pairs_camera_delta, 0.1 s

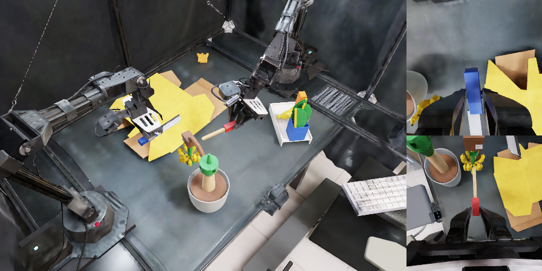R 94 -37 982, -42 72 55, -46 -69 55, 18. L -162 2 941, 1 64 77, -58 -62 53, 18. Camera 918, 0 -63 -78

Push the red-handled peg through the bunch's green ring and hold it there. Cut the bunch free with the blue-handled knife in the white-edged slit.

R: grip=-18 | L: position x=+12 y=-5 z=-8 rotation rx=+0.5 ry=+2.1 rz=+2.0 grip=-18
